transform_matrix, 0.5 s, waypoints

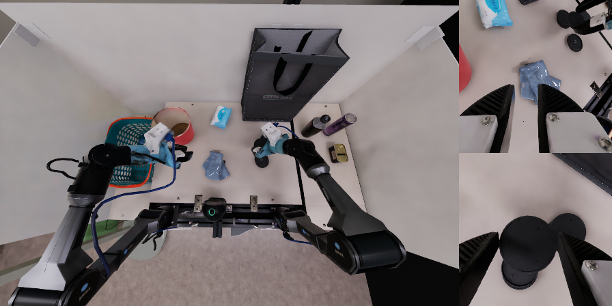R 332 -182 91, 37 28 -88, 58 -81 -2, 73. L 256 145 203, 30 -55 -78, -60 -74 29, 27. Camera 110 -25 690, 28 0 -96, 1 -100 0
right matrix: 0.725 0.581 0.369 0.332 0.507 -0.814 0.284 -0.182 0.465 -0.019 -0.885 0.091; gripper: 0.073
left matrix: 0.740 -0.604 0.297 0.256 -0.383 -0.740 -0.552 0.145 0.554 0.295 -0.779 0.203; gripper: 0.027

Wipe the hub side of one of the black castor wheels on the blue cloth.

right matrix: 0.579 0.768 0.272 0.297 0.677 -0.640 0.364 -0.115 0.454 -0.027 -0.891 0.094; gripper: 0.055
left matrix: 0.716 -0.673 0.183 0.258 -0.412 -0.620 -0.668 0.109 0.563 0.403 -0.721 0.181; gripper: 0.026
